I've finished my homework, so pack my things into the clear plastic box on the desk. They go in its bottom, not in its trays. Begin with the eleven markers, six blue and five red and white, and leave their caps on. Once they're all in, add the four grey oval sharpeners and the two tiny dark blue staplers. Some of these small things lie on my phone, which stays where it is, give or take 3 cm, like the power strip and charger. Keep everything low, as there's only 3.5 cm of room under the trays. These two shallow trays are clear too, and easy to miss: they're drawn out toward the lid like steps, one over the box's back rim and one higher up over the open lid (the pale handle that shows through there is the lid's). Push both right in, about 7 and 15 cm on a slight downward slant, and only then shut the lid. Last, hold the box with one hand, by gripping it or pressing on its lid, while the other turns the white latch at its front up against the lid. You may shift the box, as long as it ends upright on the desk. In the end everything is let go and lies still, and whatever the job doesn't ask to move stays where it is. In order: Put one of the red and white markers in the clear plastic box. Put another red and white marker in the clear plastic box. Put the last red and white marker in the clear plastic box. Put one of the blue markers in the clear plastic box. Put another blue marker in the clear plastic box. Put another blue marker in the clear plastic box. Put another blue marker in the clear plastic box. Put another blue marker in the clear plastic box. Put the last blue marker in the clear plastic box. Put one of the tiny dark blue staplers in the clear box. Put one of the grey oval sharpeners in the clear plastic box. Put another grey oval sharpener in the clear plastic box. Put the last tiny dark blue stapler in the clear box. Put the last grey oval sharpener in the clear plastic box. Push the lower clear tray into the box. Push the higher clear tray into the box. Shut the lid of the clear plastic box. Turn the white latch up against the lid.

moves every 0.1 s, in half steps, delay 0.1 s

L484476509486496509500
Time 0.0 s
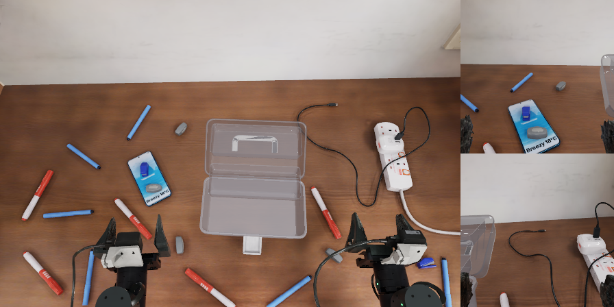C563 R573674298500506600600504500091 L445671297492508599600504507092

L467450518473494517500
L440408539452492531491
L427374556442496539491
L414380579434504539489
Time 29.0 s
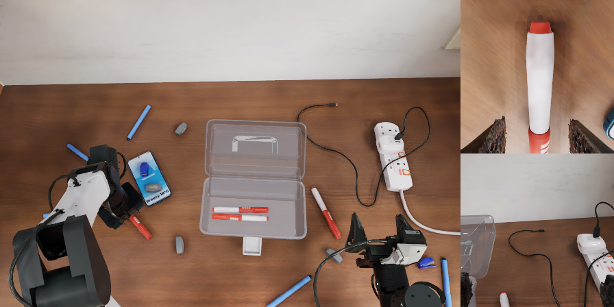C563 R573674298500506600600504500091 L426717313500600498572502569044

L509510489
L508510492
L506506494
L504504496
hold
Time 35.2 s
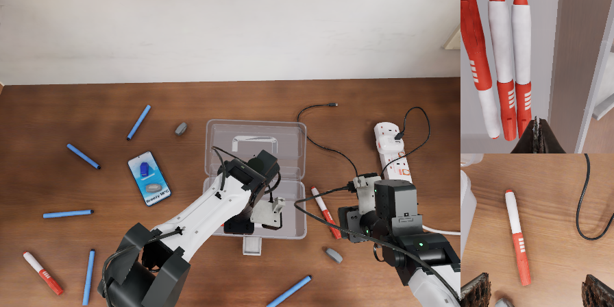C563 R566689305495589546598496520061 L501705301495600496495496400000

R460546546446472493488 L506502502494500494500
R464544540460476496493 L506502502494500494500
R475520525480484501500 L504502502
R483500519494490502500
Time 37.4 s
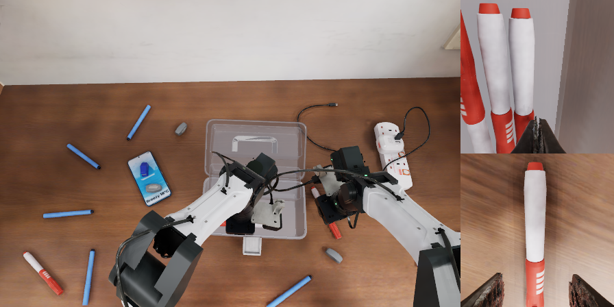C563 R560714313494599512593501537045 L503713302498600493495493400000

R503542478494500498500 L492518496516498503500
R503528478494500498500 L490516499520500505500
R503518480 L490514501524500507500
R505516482 L488512503526498507500
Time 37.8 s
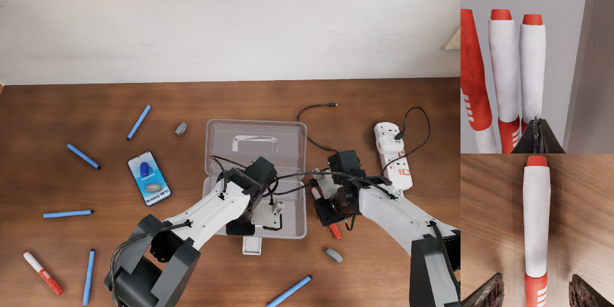C563 R559718313494599512593502538045 L503715304501600501495501400000

R505516482 L486512505528498509500
R505516482 L484512507528498509500
R505512484 L485512511528496509516
R504506492 L483512515528496509516
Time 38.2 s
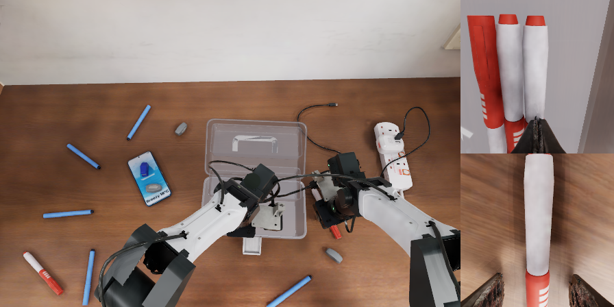C563 R560719311494599511593502538045 L504715307502599516495516401003

R502502496 L480514505518496509511
R502502498 L480514495509496510500
R502502498 L479514489505496510500
R502502498 L483514489504498508500
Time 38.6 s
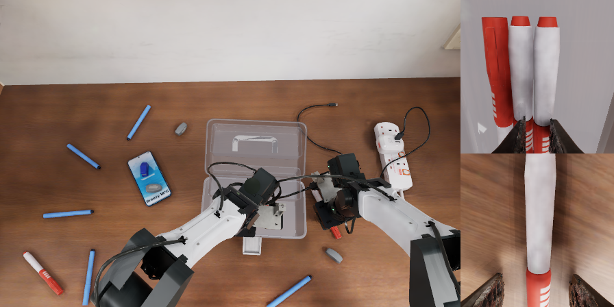C563 R560719311494599510593502538045 L504715309502597524495525403016

R502502496 L483514489502498508500
R502502498 L483514489502498508500
R502502498 L483512489502498508500
L484512491502496508500
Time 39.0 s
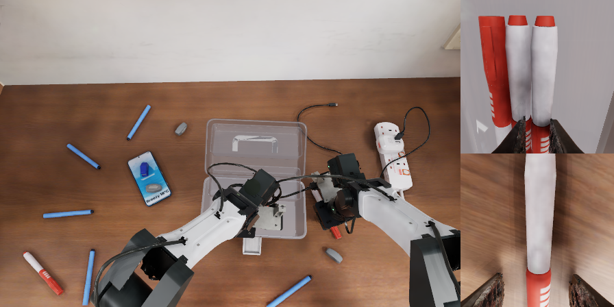C563 R560719311494599510593502538045 L504715309501597525494525403016

R502502498 L490508495502498506500
L496502496
R502502498 L498502496
R502502498 L496502496
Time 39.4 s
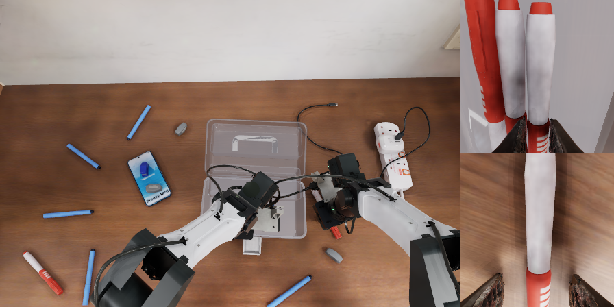C563 R560719311494599510593502538045 L502716308498597526495526404016

R502502498 L496502496
L498502496
R502502498 L498500496
R502502498 L498500496
R502502498 L498498502504500500500
R502502498 L498494508508500500500
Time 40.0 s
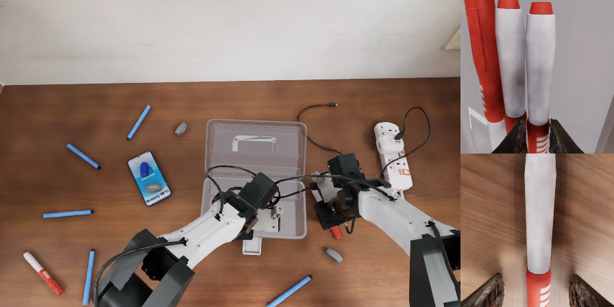C563 R560719311494599510593502538045 L502716309498596527495526404016

R502502498 L499494518510500499500
R502502498 L499494526512500499500
R502502498 L503494524510500499500
R502502498 L503494518
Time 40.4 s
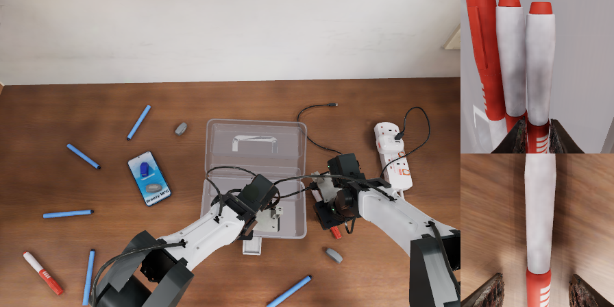C563 R560719311494599510593502538045 L502716310498595530495530405016

R502502498 L503494514
R502502498 L505494514
R502502498 L505494514
R502502498 L505494512
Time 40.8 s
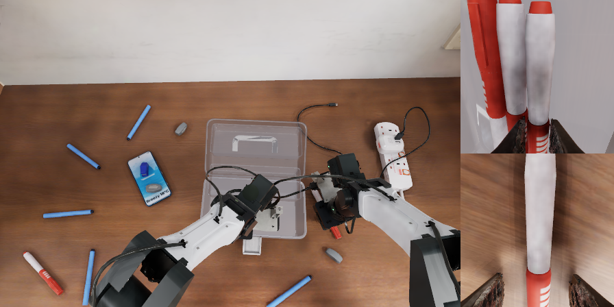C563 R560719311494599510593502538045 L502716310497595532495532405016

R502502498 L505494512
R502502498 L505494510
R502502498 L504496508
R502502498 L506496508
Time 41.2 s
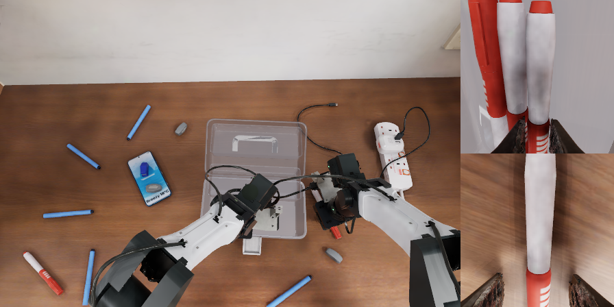C563 R560719311494599510593502538045 L502716311498595532495532405016

R502502498 L506496508
R502502498 L506496506
R502502498 L504496504
R502502498 L502498502
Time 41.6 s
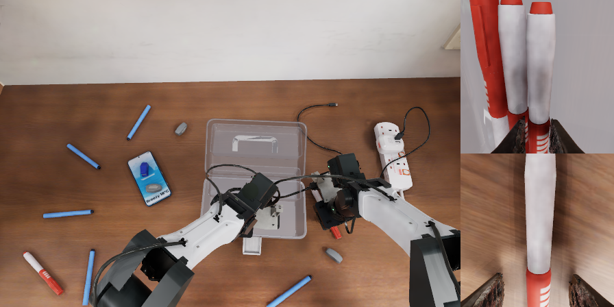C563 R560719311494599510593502538045 L502716311498595533495532406016

R502502498
R502502498
R502498498500502500482
R502496498500502500482
R504496498500500498465
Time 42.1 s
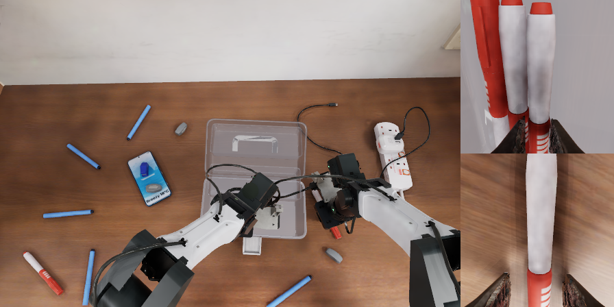C563 R559719311493599510593502538032 L502716311498594533495533406016

R504496498500500498473
R504496498500500498487
R504496498500502498487
R504496498500502498487
R504470498 L501478490494500498500
R504444498 L501456482490500499500
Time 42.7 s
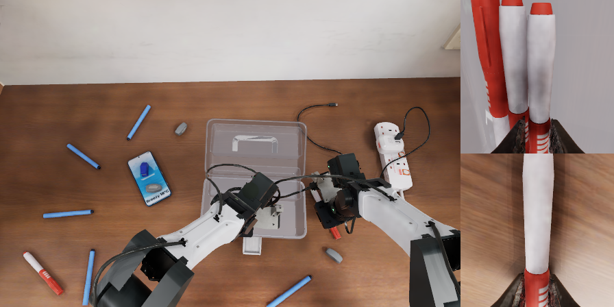C563 R559719310493599510593503538015 L502716311498595532495532406016

R500396508 L502424468478500499500
R496352530514500501490 L506396458468500496500
R484334545522488501490 L506368464467494490500
R474340541524474499490 L503356472469488486500
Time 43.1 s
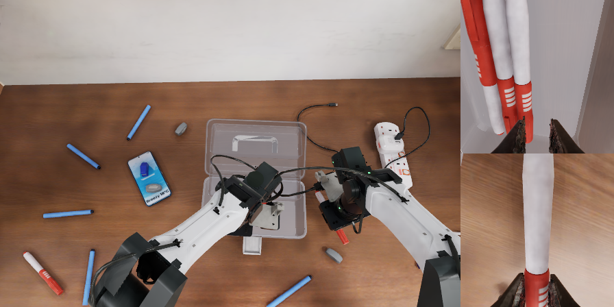C563 R560706306495600502592504538015 L500705306492598516493516401016

R441362527524444493490 L448404467481458481505
R415374518523422487490 L400458461493430480505
R382406512523414485490 L353496444493410486506
R366434509523416485490 L340512436491402490500
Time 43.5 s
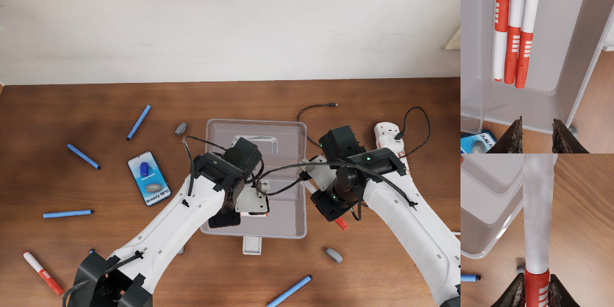C563 R549686307496600507577499563015 L489691304496600506518507402021

R360468503517420483490 L345516440493400490505
R360490501513424481490 L347516442495400490500
R370516503511426479490 L351518442495400490505
R378528504513428479490 L353520442495402490500
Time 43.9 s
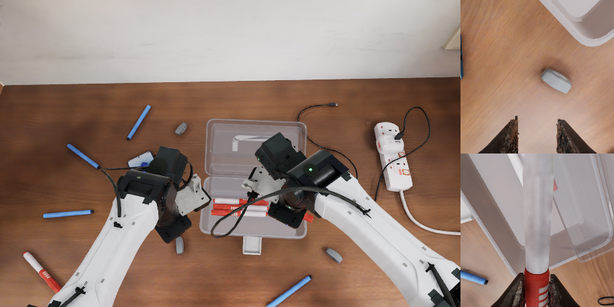C563 R524682306499599511540490591015 L459692298497600503568504427027

R408532511511440483490 L355522441496404492505
R431528516511452489490 L357522443496406492500
R463510518510470495490 L359522443496408492505
R479494521510484499490 L359522445496408492500
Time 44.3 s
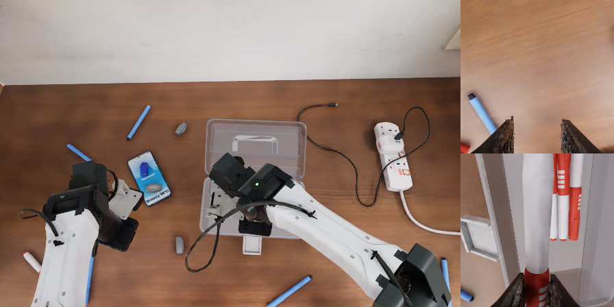C563 R510690304504599513509487599015 L430694292498600501597502476033

R487488519508492500490 L361526447495410490505
R487488519508496502490 L360524455498408492500
R487488519508498502490 L356516463500408496505
R487488517508500504490 L356514465500406496500
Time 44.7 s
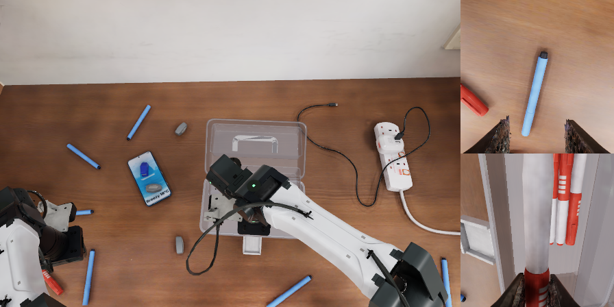C563 R509690305504599514504486599015 L402697284501600498596500529039

R489490515506500502490 L366528469500410496505
R494494508 L374540470500412498500
R496498504 L427568482498442496500
L472590491498468496500
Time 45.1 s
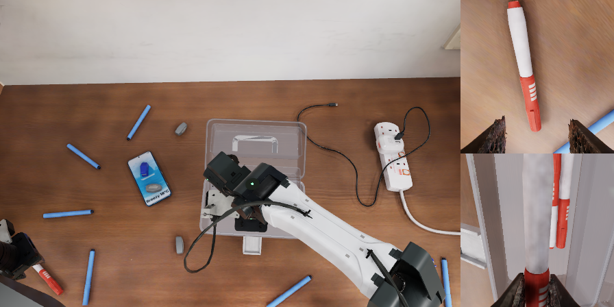C563 R508689307503598517504483598015 L376703278501600499571500570044

L508590496498488494500
L527588489495494490500
L531560484493496490500
L531536486495498490500
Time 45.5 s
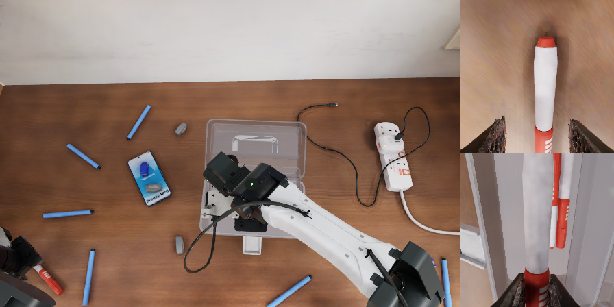C563 R508689307503598517503483598015 L371715279499600500565500576044

L525518489496498492500
L523514489496498492500
L525514489496498492500
L523514489496498492500
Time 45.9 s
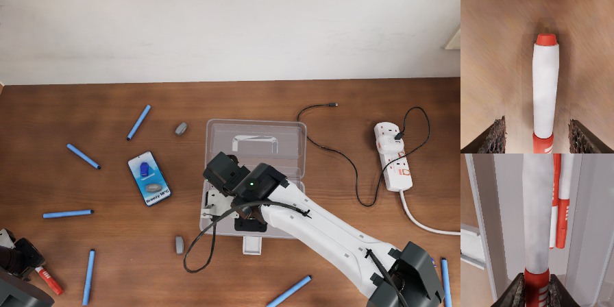C563 R508689307503598517503482598015 L372717279500600500565500576044

L522514491496500494500
L514508495
L510504497
L504502500
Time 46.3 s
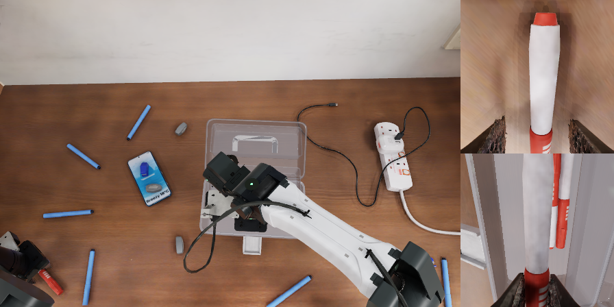C563 R508689307503598517503482598015 L374718278502600498564500577044

L504502500
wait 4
R498526504
R496552508
R497584510
R508612504494502494490
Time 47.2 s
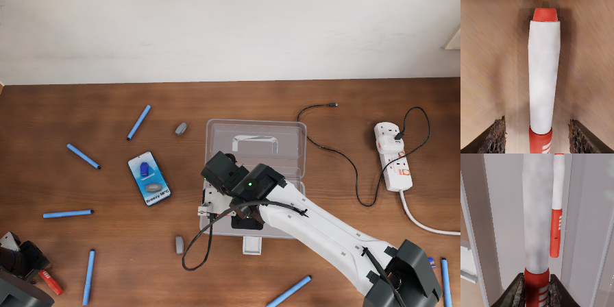C563 R505690309500598520504480598015 L374718277503600498564500577044

R512608501492502492490
R514596497492500492490
R512576497494500496490
R510568497496500496490
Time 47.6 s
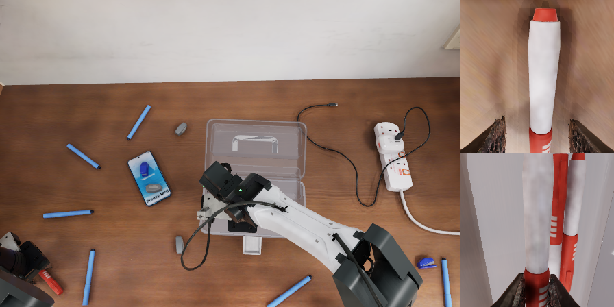C563 R503706311501598519504481598015 L374718277503600498564500577044

R514550493494500496490
R518534491494500494490
R519522489496500496490
R518518491
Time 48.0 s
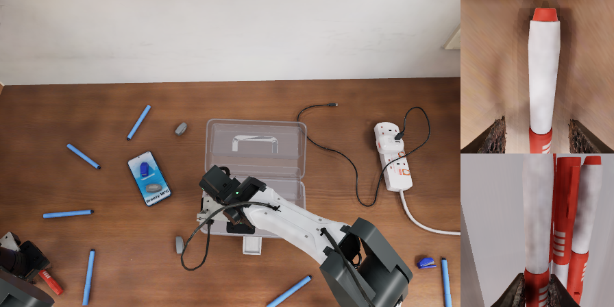C563 R503712311501598519504481598015 L374718277503600498564500577044

R518518491
R516514491
R516512493
R516510493
